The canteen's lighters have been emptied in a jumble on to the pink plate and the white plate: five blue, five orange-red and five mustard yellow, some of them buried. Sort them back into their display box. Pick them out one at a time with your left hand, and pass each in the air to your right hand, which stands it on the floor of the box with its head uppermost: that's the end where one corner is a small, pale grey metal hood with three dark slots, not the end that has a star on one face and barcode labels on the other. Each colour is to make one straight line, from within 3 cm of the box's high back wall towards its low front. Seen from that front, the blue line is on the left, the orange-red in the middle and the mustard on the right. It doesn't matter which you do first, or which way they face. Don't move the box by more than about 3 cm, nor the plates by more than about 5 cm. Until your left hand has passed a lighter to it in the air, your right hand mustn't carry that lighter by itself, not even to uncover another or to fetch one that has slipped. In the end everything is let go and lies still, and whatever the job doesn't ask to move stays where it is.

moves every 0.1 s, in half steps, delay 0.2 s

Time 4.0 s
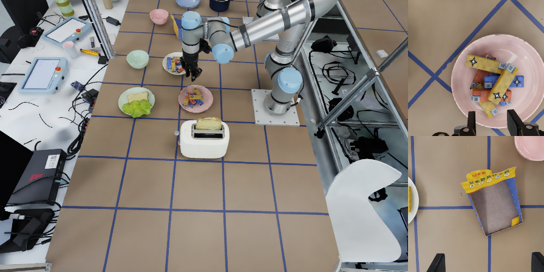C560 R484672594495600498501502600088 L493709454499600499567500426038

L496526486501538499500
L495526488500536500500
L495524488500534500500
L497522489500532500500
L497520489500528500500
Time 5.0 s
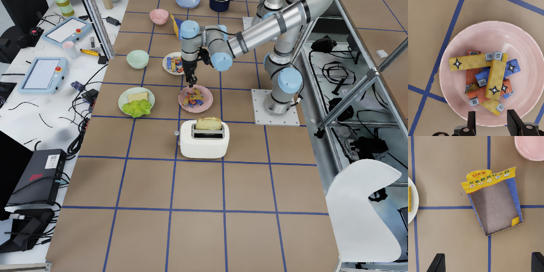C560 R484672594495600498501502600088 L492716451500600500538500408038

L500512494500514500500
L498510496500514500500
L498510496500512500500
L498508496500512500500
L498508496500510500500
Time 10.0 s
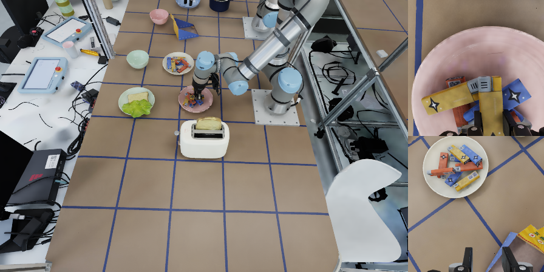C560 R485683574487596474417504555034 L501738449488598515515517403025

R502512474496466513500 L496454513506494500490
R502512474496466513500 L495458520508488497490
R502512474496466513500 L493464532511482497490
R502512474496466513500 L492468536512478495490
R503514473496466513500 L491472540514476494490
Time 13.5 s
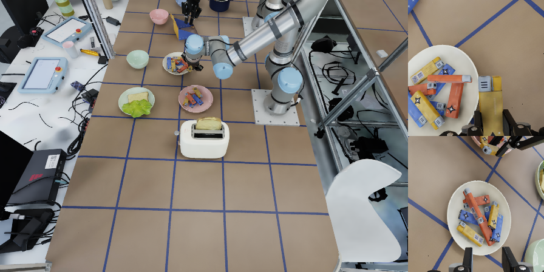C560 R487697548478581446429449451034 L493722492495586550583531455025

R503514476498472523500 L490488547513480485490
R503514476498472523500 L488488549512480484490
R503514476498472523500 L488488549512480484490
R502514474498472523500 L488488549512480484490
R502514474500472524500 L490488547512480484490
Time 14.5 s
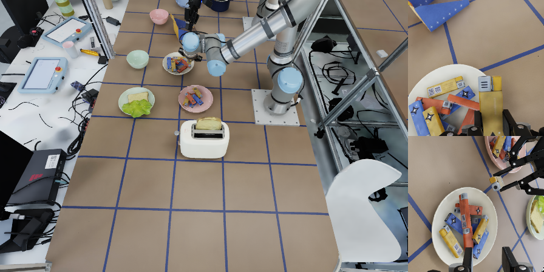C560 R487701541476576439460435435034 L491719507498579561595520478025

R502510483499484516500 L492492530509488490490
R502510483499484516500 L493492529509488490490
R503508484501484514500 L493492529508490491490
R502508486499486513500 L493492526507490490490
R502508486499486513500 L493492523505492491490
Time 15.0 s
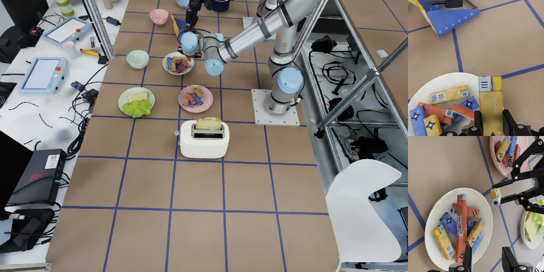C560 R487702539475574437470432433034 L490719511498577564598515484025

R501508487501488511500 L493492520505492491490
R502506489499488510500 L494494519504492493490
R502506489499490510500 L494494519505492494490
R502506491500490508500 L495494517505494494490
R502506491500492508500 L494494516504494496490
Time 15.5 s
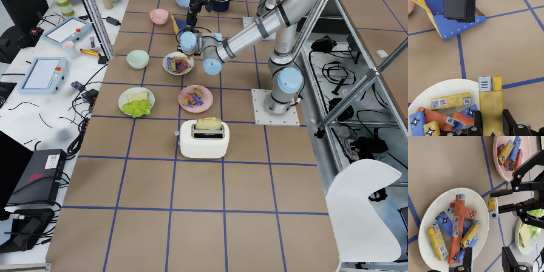C560 R487703537475572435479431431034 L489718515499575566599511489025

R501504493500492508500 L495494514504494496490
R501504493500494506500 L495494512503496497490
R501504493500494506500 L493494510503496497490
R501504493499494504500 L495494509
R501504493499494504500 L495496509503496497490
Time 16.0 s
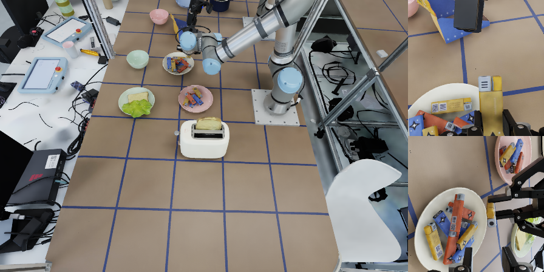C560 R487704536475571435484430430034 L489718517499574567599508492025

R503504494499496504500 L495496509
R501504496500496506500 L495496509503496497490
R501502496500496506500 L495496509
R501502496500496506500 L496496507503498497490
R501502496500496506500 L496494507503498497490
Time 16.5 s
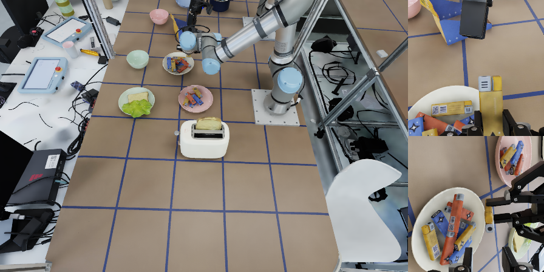C560 R487704535474570434488430430034 L489717518499573568600507494025

R503504494500496503500 L496494507
R503504494500496503500 L496496507501498496490
R501504496500496503500 L496496507501496496490
R501502496 L496496507
L497496506
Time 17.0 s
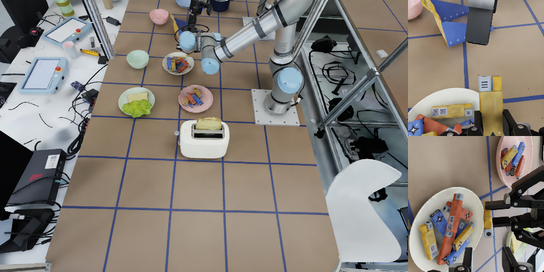C560 R488705534474570433491430429034 L488717519500573568600505495025

L496496504
L496496502
L496496502
L497498500
hold
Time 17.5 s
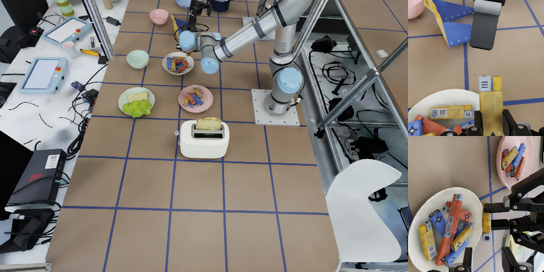C560 R488705534474570433492430429034 L488717520500573569600504496025

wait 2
R499500499499498501500 L499500501
R499500499500496503500 L499498504501500499490
R497500497499496504500 L500498506503498497490
R497502497500496506500 L499498507
R497502497500496506500 L500500508
R497502497500496506500 L500500508503496497490
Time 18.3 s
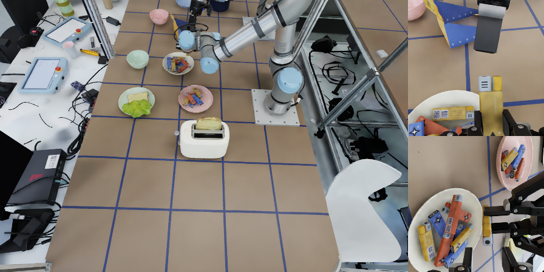C560 R488705534475569433494429430034 L488716520500572569600504497025

R500502497500496506500 L500500508503496497490
R501504496 L500498508
R501504496500496503500 L500500508503498494490
R501504496500496503500 L500500508503498494490
R501504496500496503500 L500500508503498494490
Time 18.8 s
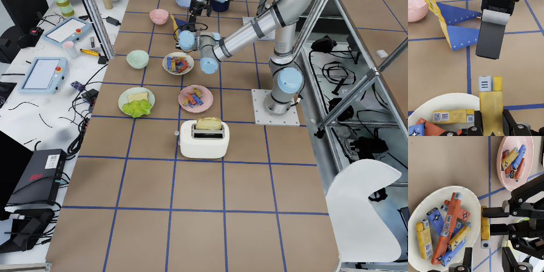C560 R487705533474569432497429429034 L487716522499571570600502499025

R501502496502496504500 L499498507
L500500506
L502500504
hold
hold
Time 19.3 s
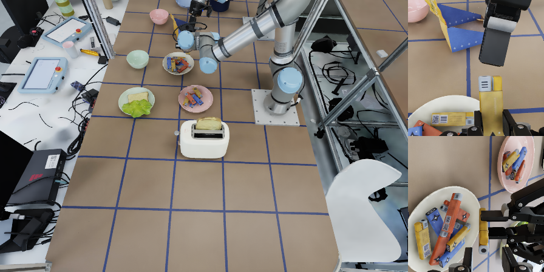C560 R488705533474569432500430429034 L487716522500571571600501499025

hold
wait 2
R501510496497500500495
R504516493494502500495
R504526487494502500495
R505530483492502500490
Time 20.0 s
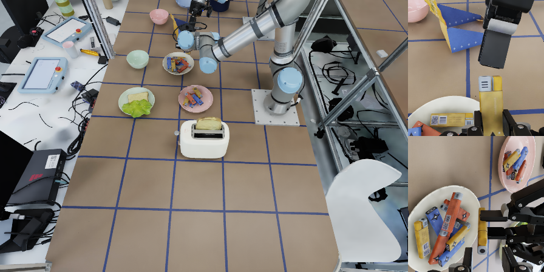C560 R488706532474568432500429429032 L487716523500571571600500499025

R504534477494500500500
R503534473
R503526476497500500494
R502518483
R502512489499500499494
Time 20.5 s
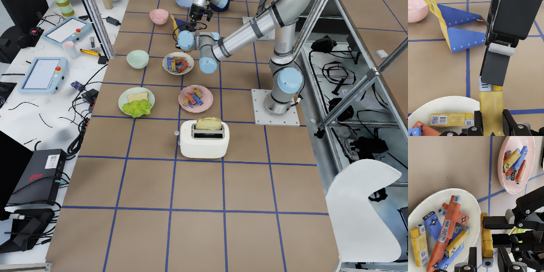C560 R488710529473566430500428431024 L487716523500571571600500499025

R500506494500500500494
R501504496500500500476
R500502497500500500476
R501502499500500500481
R500500500500500500482
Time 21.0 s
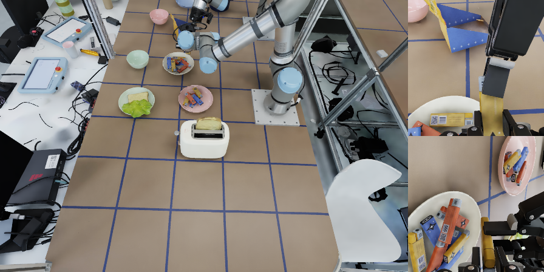C560 R488712528473566430500427431018 L488716523500571571600500499025

R500500500500500500488 L500500500500498500514
R500500500500500500488 L499500501500498500513
R500500500500500500488 L499500501500498500513
L499498501500500500513
L500498500500500500511
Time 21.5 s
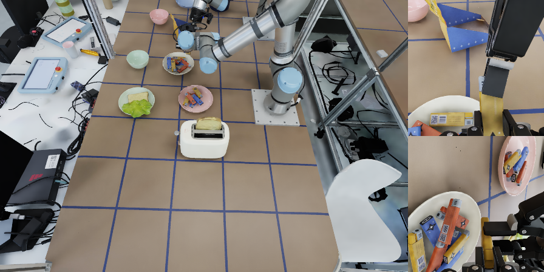C560 R488712528473566430500427431012 L487716523500571571600500500032

hold
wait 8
R499500510 L498500490
R500500518 L499500480
R499500531 L498502469499498499500
R499500540504500501490 L501502460497496497500
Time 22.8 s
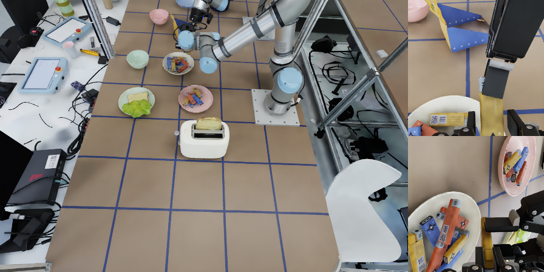C560 R488712529473566430500427431012 L487716522500571571600500500038

R498500544507498501490 L505504456491494495500
R498500547510498504490 L507504453490494493500
R494500548513496504490 L512506451487492491500
R494500548514496505490 L512506451487490491500
R493500550514496505490 L514508451487490491500
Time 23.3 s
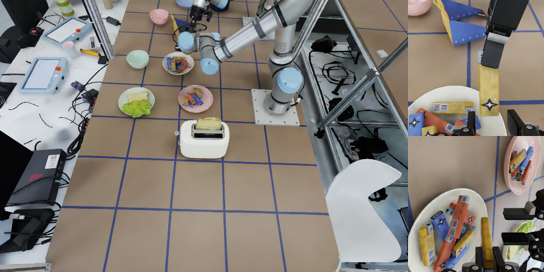C560 R488712534473568432501429429012 L488716516500573569600498502038

R491500549514496505490 L514508451487490491500
R491500549514496505490 L514508451487490491500
R490500550516496503490 L516508452485490489500
R490498550516496503490 L517508451485490489500
R490498550516496503490 L517508451485488489500
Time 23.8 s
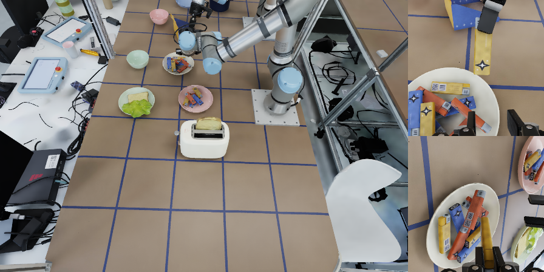C560 R487712542473573437505435424012 L489717508500578563600494508038

R490498550514496505490 L517508451485488492500
R488498549514496505490 L516508450485488492500
R488498549514496505490 L514506451485488492500
R488498549514496505490 L514506451485488492500
R488498549516494503490 L516506452485488492500
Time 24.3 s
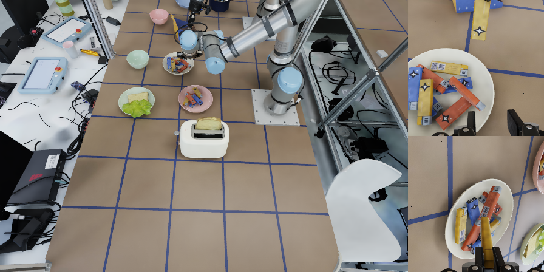C560 R485712549473577442508442419012 L491717501500582557599491514038

R490498550516494503490 L516508452485488492500
R490498550516494503490 L517508451485488492500
R490498550516494503490 L517508451487488491500
R490498550516496503490 L516508450487488491500
R491498549516496503490 L516508450485488492500
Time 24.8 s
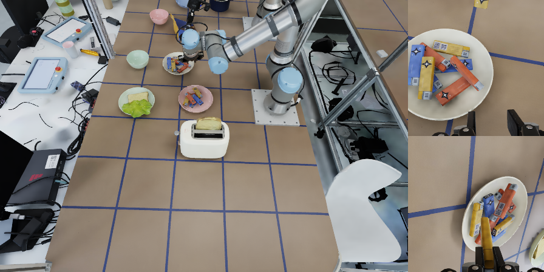C560 R484712556473580447511448416012 L493718495499586551597489520038

R491498549516496503490 L516508450485488492500
R490496547516494503490 L516508452485488492500
R488496549516494503490 L516508452485488492500
R488496549516494503490 L516508452485488492500
R490498550516494503490 L517508451487488494500
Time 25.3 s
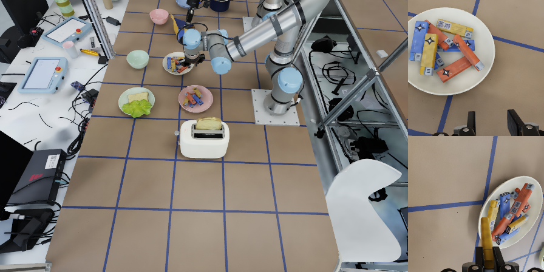C560 R483711563473584453515455412012 L495719487500590544595487528038

R490498550516494503490 L517506451487488494500
R490498550516494503490 L517506451486488495500
R490498550514494502490 L517506451486488495500
R490498550514494502490 L516508452486486495500
R490498550514494502490 L514508451486486495500
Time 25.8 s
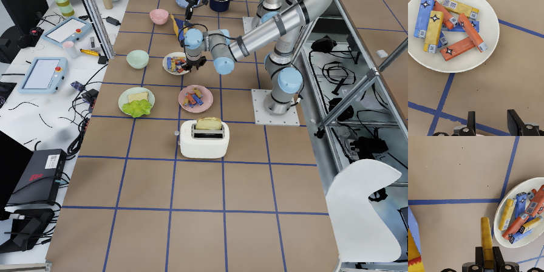C560 R481711570474587458518462409012 L497719480500593538593486533038

R488498549514494502490 L514508451486486495500
R488498549516494503490 L514508451486486495500
R487498547516494503490 L514506451486486495500
R487498547516494503490 L514506451486488495500
R486496549514494502490 L516506450486488495500
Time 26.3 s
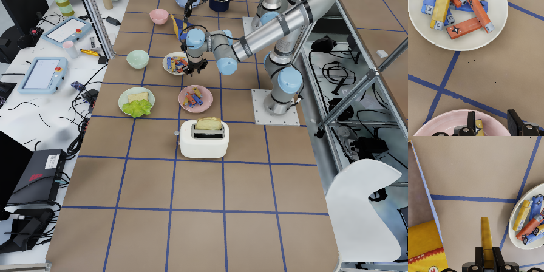C560 R480711577474590464521469407012 L499720473500595531590487541038

R486496549514494502490 L517506451486488495500
R484496548514494502490 L517508451486486495500
R483498549516494501490 L517508451486486495500
R481498548516494501490 L516508452486486495500
R481498548516494501490 L514508451486486498500
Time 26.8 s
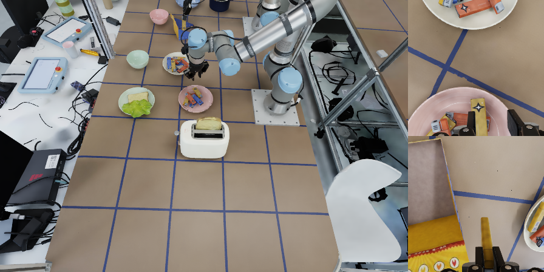C560 R478711584474592470525476406012 L501720466500597524587488547038

R480500546516494501490 L514506451486486498500
R480500546516494501490 L514506451486486498500
R480500546516494501490 L514506451486486498500
R478500545514494499490 L516506452486486498500
R482500535511496499490 L512506463489490498500
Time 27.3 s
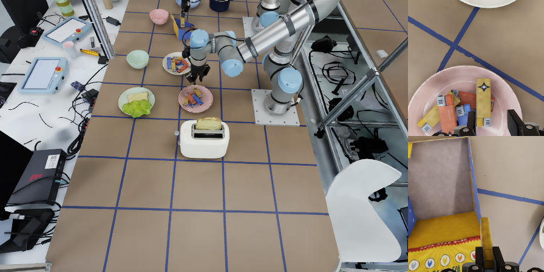C560 R475710591474594477528484405012 L503721459500599517584491554038

R483500533511496499490 L512506465490490499500
R486502530510496501490 L511506467491492498500
R486502528508496500490 L511506470491492498500
R486502528508496500490 L511506470491492498500
R486500528508496500490 L510506471491492498500
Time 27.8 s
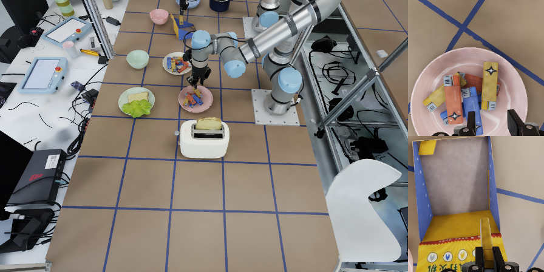C560 R472710596475595481530489405012 L504721453500599511581494559038

R487500526508496500490 L508504473493492499500
R489500525508496500490 L509504475493492499500
R488500522508498500490 L509504478493492499500
R490502520506498500490 L509504478493494499500
R491502519506498500490 L507504480494494500500
